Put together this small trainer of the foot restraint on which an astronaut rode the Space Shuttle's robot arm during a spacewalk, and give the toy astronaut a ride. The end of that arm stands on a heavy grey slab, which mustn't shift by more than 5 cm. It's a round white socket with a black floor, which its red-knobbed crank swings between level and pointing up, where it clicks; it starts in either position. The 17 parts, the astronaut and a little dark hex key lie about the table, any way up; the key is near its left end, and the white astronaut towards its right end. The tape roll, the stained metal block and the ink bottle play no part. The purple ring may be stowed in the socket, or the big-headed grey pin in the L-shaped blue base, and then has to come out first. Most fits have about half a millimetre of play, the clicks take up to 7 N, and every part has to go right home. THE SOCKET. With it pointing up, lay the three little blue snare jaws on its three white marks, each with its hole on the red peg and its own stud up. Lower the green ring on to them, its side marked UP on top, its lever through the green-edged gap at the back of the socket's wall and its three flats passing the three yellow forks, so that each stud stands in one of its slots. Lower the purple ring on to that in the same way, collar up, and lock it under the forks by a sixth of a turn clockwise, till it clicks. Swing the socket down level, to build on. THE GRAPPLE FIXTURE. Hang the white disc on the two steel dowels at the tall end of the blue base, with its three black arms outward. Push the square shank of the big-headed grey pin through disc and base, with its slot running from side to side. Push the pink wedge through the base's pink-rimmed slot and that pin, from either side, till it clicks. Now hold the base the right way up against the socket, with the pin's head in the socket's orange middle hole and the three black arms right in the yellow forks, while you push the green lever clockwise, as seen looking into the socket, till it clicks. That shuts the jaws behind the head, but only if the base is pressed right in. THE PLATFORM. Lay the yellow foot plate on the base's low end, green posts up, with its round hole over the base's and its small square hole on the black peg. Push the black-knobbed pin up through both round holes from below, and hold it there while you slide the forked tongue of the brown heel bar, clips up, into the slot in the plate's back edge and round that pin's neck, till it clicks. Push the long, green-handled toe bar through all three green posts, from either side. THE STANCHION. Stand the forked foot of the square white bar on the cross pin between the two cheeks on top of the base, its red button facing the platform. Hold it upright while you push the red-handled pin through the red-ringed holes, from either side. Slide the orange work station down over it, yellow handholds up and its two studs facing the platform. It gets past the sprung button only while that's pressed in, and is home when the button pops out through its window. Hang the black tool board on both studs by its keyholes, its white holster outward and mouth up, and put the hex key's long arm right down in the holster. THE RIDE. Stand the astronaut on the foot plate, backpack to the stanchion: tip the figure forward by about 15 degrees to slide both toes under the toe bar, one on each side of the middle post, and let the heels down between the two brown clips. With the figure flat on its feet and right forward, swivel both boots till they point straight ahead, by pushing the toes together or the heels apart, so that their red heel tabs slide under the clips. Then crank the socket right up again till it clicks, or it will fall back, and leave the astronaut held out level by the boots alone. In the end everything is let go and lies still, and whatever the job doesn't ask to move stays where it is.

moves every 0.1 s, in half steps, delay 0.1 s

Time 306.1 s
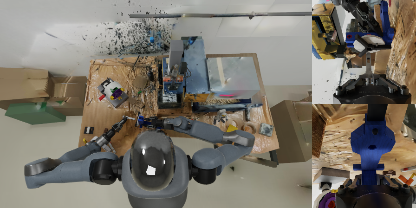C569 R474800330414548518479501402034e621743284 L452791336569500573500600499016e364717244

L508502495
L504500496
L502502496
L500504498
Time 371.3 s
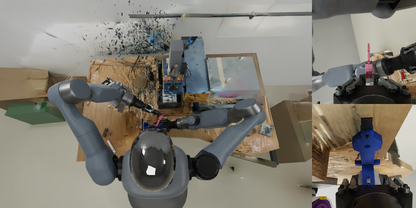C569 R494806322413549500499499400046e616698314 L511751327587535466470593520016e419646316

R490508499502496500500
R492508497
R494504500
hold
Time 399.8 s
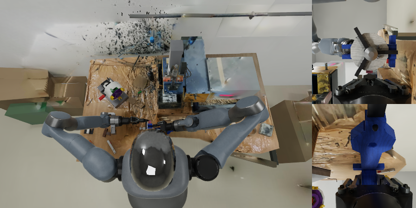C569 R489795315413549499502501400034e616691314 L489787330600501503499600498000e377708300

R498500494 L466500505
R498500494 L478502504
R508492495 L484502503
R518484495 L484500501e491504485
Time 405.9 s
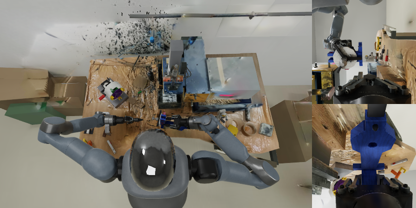C569 R506774325417552518478500402034e630737244 L480787331600502503498600498000e373709293

R449474510504500506490e464560525
R478486506e485522513
R494496502
hold
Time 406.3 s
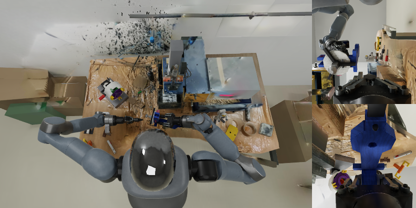C569 R500771326415549519478501402034e625748247 L480787331600502503498600498000e373709293

hold
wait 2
L490494507498496504500
L481490512498492506500
Re521468514 L477484518498492506500
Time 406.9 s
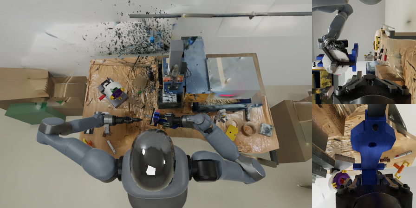C569 R500770326415549519478501402034e625747247 L478787331600504505496600497000e372708291

Re527460518 L481484515499492508500
R504502500 L479484518499492508500
L479482514498492506500
L487488511498494504500
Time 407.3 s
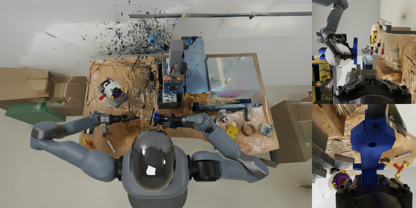C569 R500770326415550519479501402034e628744249 L474784335599510510490599496000e368703285

R490504505498504500490e514478519 L489488511498494504500
R481508510500508500490e508488525 L485488511498494506500
R477510512500508498490 L481484514498492506500
R475508508500508500490 L483484513498492506500
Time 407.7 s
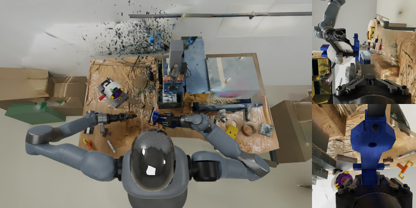C569 R498772328416550523475501403034e628743252 L470783337598515515486599494000e366701279

R473506512502508502490 L485486513498494506500
R475508510500508500490e496506526 L483486515498494504500
R475508512500508500490e498500532 L483486515498492506500
R485506507 L487488511500494504500
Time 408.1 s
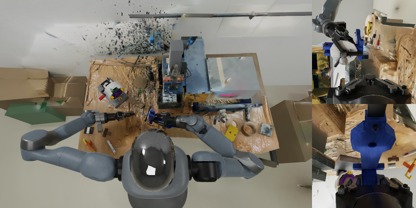C569 R493774331418550528468501405034e625748254 L466781340596520520482598491000e364699272

R480506506500504500490 L491484509500496504500
R481510514500508500490 L485486513498494506500
R475510512500508500490e492508527 L483482517500492504500
R477512514500508500490e496502532 L483484515500492504500
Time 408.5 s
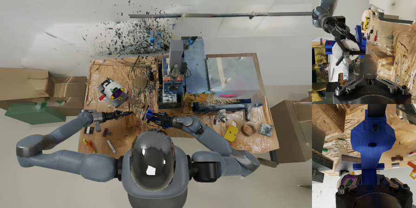C569 R488775333419550532464501407034e622752257 L463779342594524524478597489000e363698266

R479512514500508500490 L483484515498492506500
R479512514498508500490 L483482515498494506500
R479510512500508500490e488510525 L487482515500494506500
R483508511500506500490e498498528 L489486513500494504500
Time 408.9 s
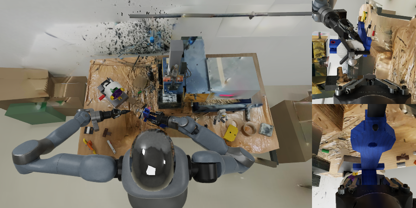C569 R484778336421550536459501409034e618755262 L459777344591529528474595486000e362697259

R485508507500504498490 L491486509500496502500
R487508511500506498490 L489488511500496504500
R487506507500506500490 L489488511500496504500
R489508509500506500490e502492526 L493488509500496502500
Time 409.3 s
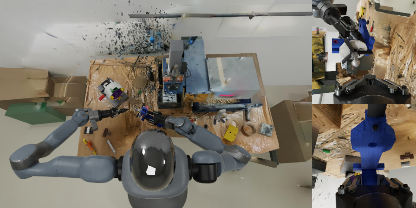C569 R480779338423550539455501411034e616757265 L456776346589532531471594485000e362698255

R488510505e506484532 L493490509500496502500
R493508509502504498490 L493490509500496502500
R495508508 L495490508500496502500
R492506505500504500490e504490522 L496490506
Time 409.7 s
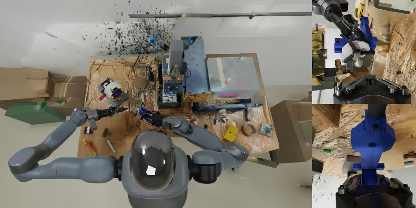C569 R478780339424550542453502412034e615757269 L454775347588535533469594483000e362698252

R496506504e508482527 L496490506500498502500
R498506504 L495492508
R498506506500504498490 L496490506500498502500
R497506508 L494492506
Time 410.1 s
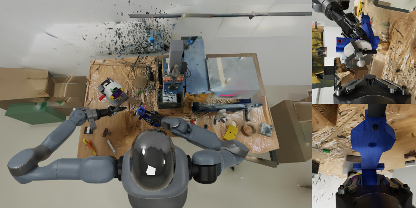C569 R476781340425550544450502413034e615756273 L452774348586537535468593482000e362699250

R494504504500504500490e506482530 L496490506500498502500
R496508504e511476535 L494492506
R498506506 L496490506500498502500
R498508506500504500490 L494494506
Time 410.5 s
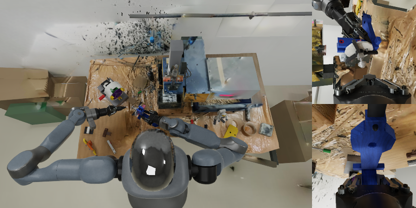C569 R474781341426550545449502414034e614756277 L451773349585538535466592481000e362699248

R496506506 L496492506502498500500
R496508504498504500490e504484528 L494492506500496502500
R500506504e511474535 L496492506
R506504506 L502492504
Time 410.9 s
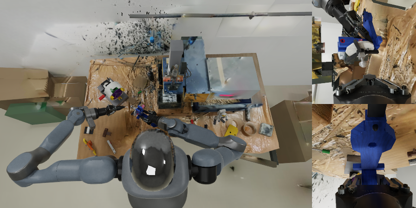C569 R472782341426550546448500415034e613755279 L450773350584540537465592480000e362699247

R508504503 L502496502
R508504503 L502496502
R506504504 L502496502
R506504504 L502496502
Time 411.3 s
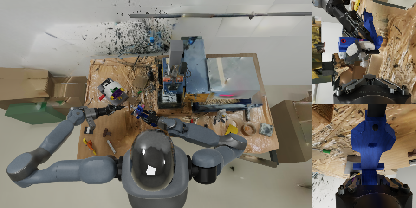C569 R472782341426550546448501415034e614754281 L450773350584540537465592480000e362699246

R504502502 L502496502
R504502502
hold
hold
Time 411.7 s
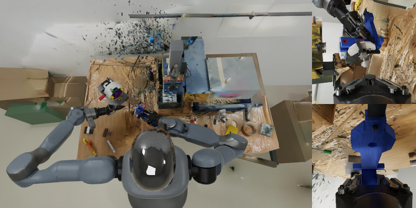C569 R473782342427550546447501415034e614753282 L450772350584540537466592480000e362699246

hold
R490504505500504498490 L492496507500498502500
R481508512502508498490 L483492511498494506500
R471510510500508500490 L479488514498492506500
R475516510498508500490e474508530 L483488511498494506500
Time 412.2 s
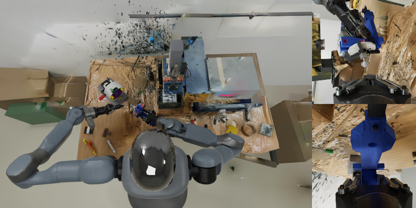C569 R471783344429550550444502417034e611756283 L448771352582542539464591478000e362700245

R475514510500508500490e479500538 L483490511498494506500
R477510514502506500490 L481486512500494506500
R473510510500506500490 L479488512498492506500
R481510510500506500490 L487490511498494504500
